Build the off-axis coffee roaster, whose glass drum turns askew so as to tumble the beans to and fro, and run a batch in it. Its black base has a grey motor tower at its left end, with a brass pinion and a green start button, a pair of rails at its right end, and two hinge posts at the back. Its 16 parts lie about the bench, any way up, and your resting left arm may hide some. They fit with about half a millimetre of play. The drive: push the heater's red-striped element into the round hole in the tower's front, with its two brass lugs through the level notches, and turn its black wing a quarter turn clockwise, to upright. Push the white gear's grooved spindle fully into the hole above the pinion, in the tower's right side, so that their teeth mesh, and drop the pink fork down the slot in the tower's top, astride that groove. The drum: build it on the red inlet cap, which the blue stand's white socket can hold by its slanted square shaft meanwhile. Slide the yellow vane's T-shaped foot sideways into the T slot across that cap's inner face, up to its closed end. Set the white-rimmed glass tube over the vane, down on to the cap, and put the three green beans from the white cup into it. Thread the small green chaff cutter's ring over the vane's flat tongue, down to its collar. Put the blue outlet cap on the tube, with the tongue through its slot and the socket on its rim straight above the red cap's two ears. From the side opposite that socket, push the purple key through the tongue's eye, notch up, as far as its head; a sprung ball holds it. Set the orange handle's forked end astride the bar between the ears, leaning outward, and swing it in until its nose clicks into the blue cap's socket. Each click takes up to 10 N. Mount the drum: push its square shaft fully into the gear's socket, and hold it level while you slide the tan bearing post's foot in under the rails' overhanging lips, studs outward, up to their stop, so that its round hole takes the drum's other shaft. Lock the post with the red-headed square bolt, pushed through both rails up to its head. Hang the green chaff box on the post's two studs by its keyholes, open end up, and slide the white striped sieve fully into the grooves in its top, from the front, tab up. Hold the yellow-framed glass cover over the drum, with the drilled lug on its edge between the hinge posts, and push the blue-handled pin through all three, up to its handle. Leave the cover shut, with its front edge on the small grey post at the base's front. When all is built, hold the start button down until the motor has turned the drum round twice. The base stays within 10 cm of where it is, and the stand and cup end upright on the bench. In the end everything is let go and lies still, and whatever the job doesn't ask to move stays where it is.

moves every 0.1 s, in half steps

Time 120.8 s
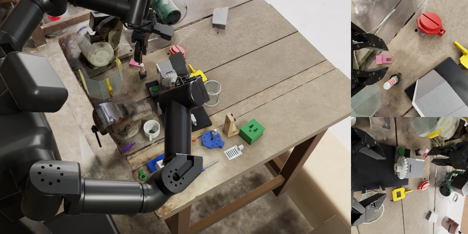C557 R506782467492578562592482535091e492729346 L463795515492600503471500404046e402699493

L499510498e505494497
L499504498e505490497
L500496504
L503496501
hold
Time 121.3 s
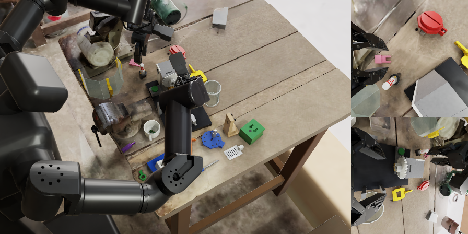C557 R506782467492578562592482535091e492729346 L463796514492600502472500404046e402698493

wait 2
L500512500
L498524501500498500500
L496528497
L498524496499498503500
L501516497
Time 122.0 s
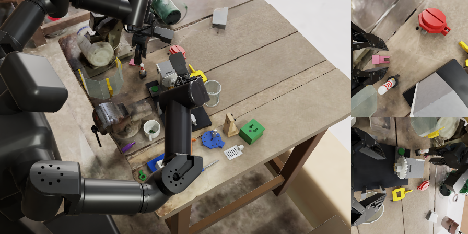C557 R506782467492578562592482535091e492729346 L462800515491600503473500404046e403700492

L501514497
L497516499
L497518499
L497520499
L499514498
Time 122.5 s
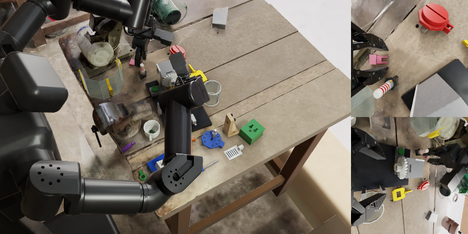C557 R506782467492578562592482535091e492729346 L462803515491600503473500404046e404702492

L498506496500500500460
L501502497500500500460
L499502498498500501465
L499504498498500501478
L500504500500500500478
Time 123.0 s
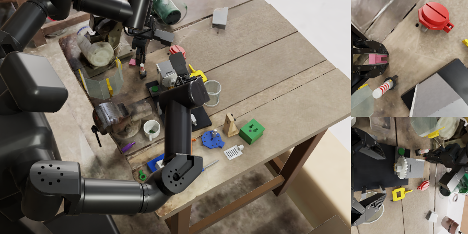C557 R506782467492578562592482535091e492729346 L462803515491600502474500404023e404702492

L500504500500500500477
hold
hold
L499504498
L499504498
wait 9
R510490475 L501492493
R519478450501502502500 L504482489
R528470436 L507474487
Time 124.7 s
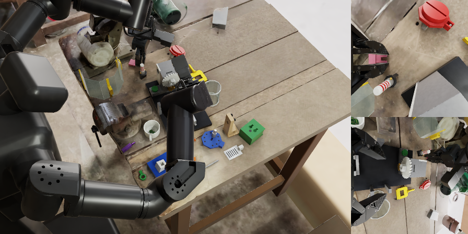C557 R508780462492578562592482535091e494728341 L462803514490599502474499404023e404702492

R516480461 L509478495
R514482461501502502500 L513468491499498494490
R514478448 L514454484498494492490
R527472435501504502500 L519442484497494490490
R516482461 L514462493499496494490
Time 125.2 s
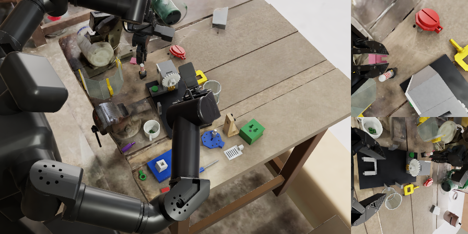C557 R514774448492577563593483532091e496726328 L465794510495600500476499403023e401698493

R516482461 L514460493498492487490
R516478447502502504500 L516450483494488483490e466474513
R528472436 L520440481492486479490e461472515
R516482461 L514456497497492486490
R514482461501502502500 L513460495497492486490
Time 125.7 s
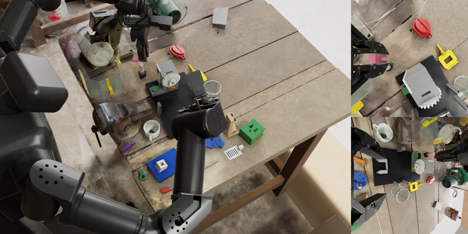C557 R518769436491577564594485531091e496723317 L468785506507600495484497401023e395694495

R515476450 L515456486495488482490
R528472436501504502500 L518446482492486479490
R516482461 L507468492494490488490e472482507
R516482461 L508468494495490487490e470480506
R514476448501500502500 L512454494495488482490
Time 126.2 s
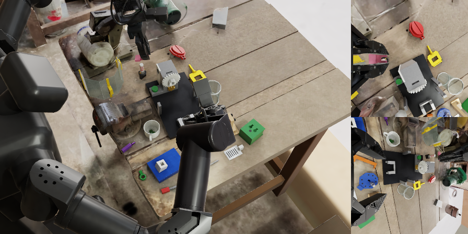C557 R522764424491576564595487530091e495720307 L472776501522597491494492401023e387693497

R528470436501504502500e486492451 L519442488494486479490
R516482461e490500471 L511462495497492486490
R514484461 L510464493495492487490
R516480447501502502500 L513458487494488483490
R528472436 L517450485492486479490
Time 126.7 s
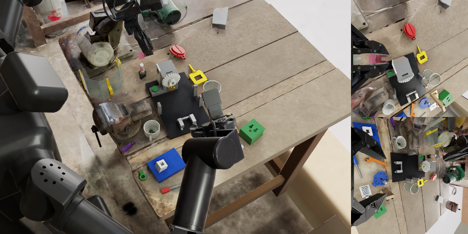C557 R528758411491576565595487527091e493718298 L476765497537592488502487401023e379693499

R516482461 L509468491495492487490
R506494486 L512466485491488487490
L523454470483482480490e459502503
L527456469479478477490
L522464469477478480490
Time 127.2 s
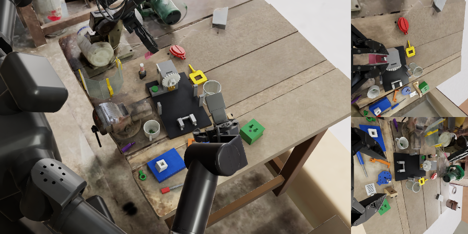C557 R529756407492576565595487527091e492716294 L482755490554582483514471405023e370694500

L521474462475480481490
L523478461473480482490
L522482460472480485490
L522482460474480484490
L522482455474480484490
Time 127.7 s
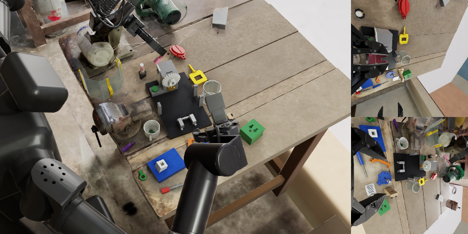C557 R529756407492576565595487527091e492716294 L490748480571566477524446419023e363699500

L521484453473480487490
L523488448471480492490
L524494445470480495490
L521500440470480499490
L518504435471480504490
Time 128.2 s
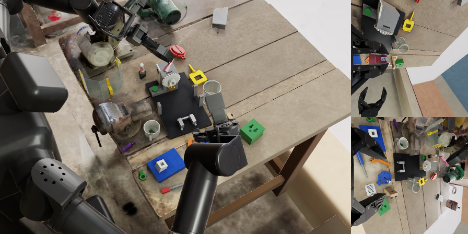C557 R529756407492576565595487527091e492716294 L497745468580555477535426443023e362702500

L521502431471480506490
L521502431470480506490e534526501
L523500430469480505490e538532501
L523504430469480505490
L518506430470484506490
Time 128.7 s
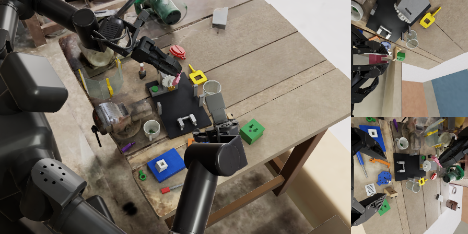C557 R529756407492576565595487527091e492716294 L503746453582553479548416475023e370708500

L520500434468486507490
L518500446466488508490
L514502453466492508490e530548489
L510506470465496511490e514560488
L506516477463498514490
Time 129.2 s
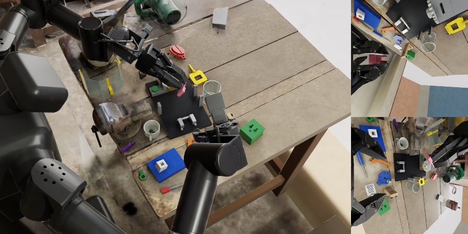C557 R529756407492576565595487527091e492716294 L507747442579553470557418505023e379718497

L506518486463498514490
L503518480462500513490e503612458
L503522483460500514490
L504522482460500514490
L505516484460498514490
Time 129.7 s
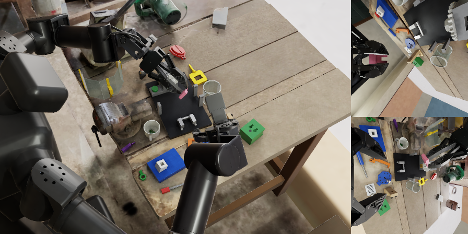C557 R529756407492576565595487527091e492716294 L508750439573550453567432530023e381741487

L504514482460498514490e519588432
L506514481462500513490
L507512483462500513490
L505510484462500513490e526560427
L507508483462498513490e526556424
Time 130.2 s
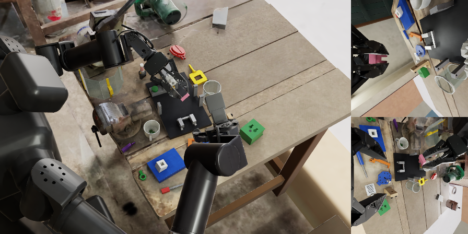C557 R529756407492576565595487527091e492716294 L508754435567542439574452548023e385757472

L507510483462498513490
L508508485462500513490
L507510487462500513490e528532432
L508508485462498513490e527528430
L506504490477498507490
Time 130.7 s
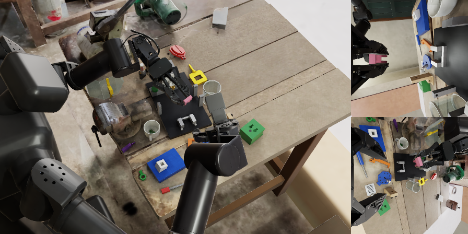C557 R529756407492576565595487527091e492716294 L510757431563527427578482560023e392766455

L505502493480500505490
L504502494477500507490e519510459
L505504493477498507490e519510454
L506502490477498507490
L504506491475500508490
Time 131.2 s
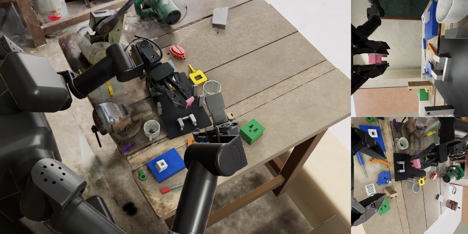C557 R529756407492576565595487527091e492716294 L510759429562518423578498562023e395768448

L504504494477500507490
L503502496487500505490
L502496499
L501496502
L501496502
L501496502
L501496502
L501496502
L503496501
L503496501
L500496500
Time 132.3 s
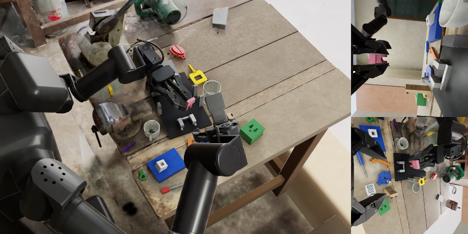C557 R529756407492576565595487527091e492716295 L511760428561512422578507562023e396768445

hold
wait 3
R492488511507490510460
R484476522516480519460
R489472523520480521460
R488474522519478524477
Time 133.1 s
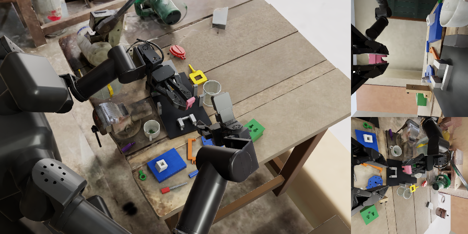C557 R525751411473566570592496540049e493718298 L511759428561512422578507562023e396768445

R488472524519478524490
R488472526520478521500
R487472527520478521500
R487474527519478524500
R486486530513486516500
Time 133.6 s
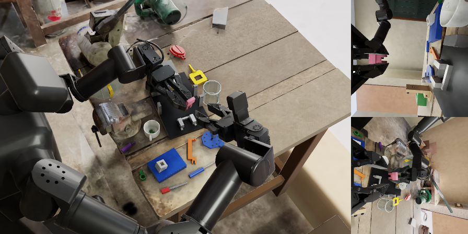C557 R520745417446546571581506558043e495723309 L511759428561512422578507562023e396768445

R488496529508494507500
R487498522504496504500
R488502517502496504500
R489504514502496504500
R488504513
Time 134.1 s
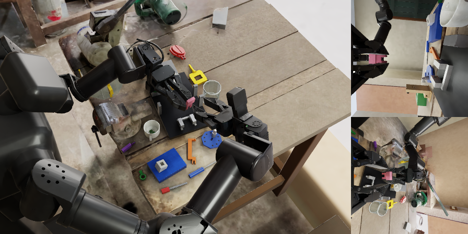C557 R518744421442541570579506561043e496725314 L511759428561512422578507562023e396768445

R488504513502498504500
R488504513
R492506511501498502500
R496504506
R497504504
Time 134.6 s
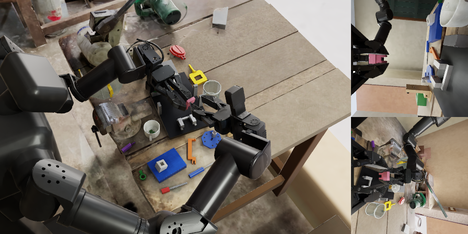C557 R516745423441540570578506562043e496725316 L511759428561512422578507562023e396768445

R498504501
R498504501
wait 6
R492506511
R487510518501500502500
R482512518
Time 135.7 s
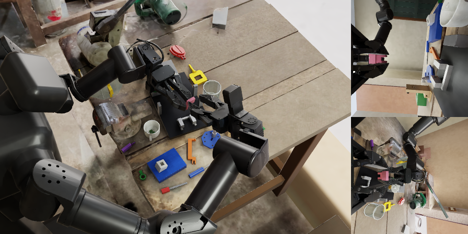C557 R514746426441539570578507562043e495726316 L511759428561512422578507562023e396768445

R485510514
R491504509
R493504508
R491504509
R489506510
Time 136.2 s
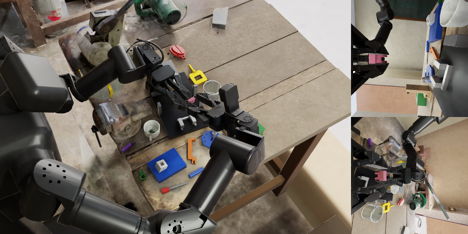C557 R512748428440539570578507562043e495727317 L511759428561512422578507562023e396768445

R489506510
R493504508
R496502504501500502460
R498500501501500502460
R500500500500500500468
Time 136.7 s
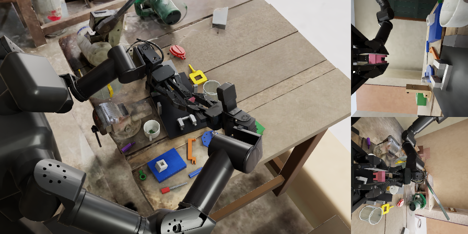C557 R510749429440539570578507563029e495728318 L511760428561512422578507562023e396768445

R502500499500500500471
R502498499500500500471
R502498499500500500471
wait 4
L502500499500500500515
L500500500500500500515
L500500500500500500512
L501500502500500500505
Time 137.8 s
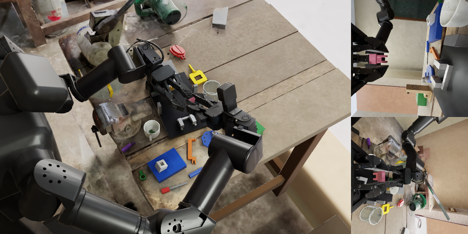C557 R511749429440539570578508563029e495728318 L511759428561512422578507562036e396768445

hold
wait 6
L490500512
L480498526
L466496544506498499500
L458496555513498498500
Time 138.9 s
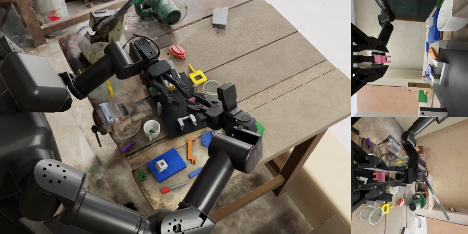C557 R511749429440539570578508563030e495728318 L506758434561513422578505562037e394768447

L471498539509498500500
L469498536518498495500
L460496540531498491500
L457496549538496490500
L459496543538496492500
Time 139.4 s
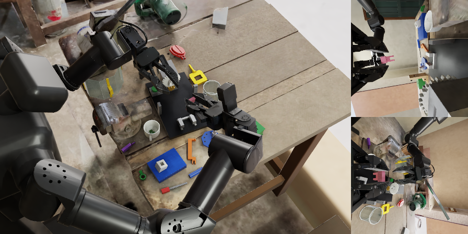C557 R511749429440539570578508563030e495728318 L497756445564526428577485563037e386768454

L462496540538496492500
L462496540538496490500
L460496540538496490500
L460496540537496493500
L462496540537498493500
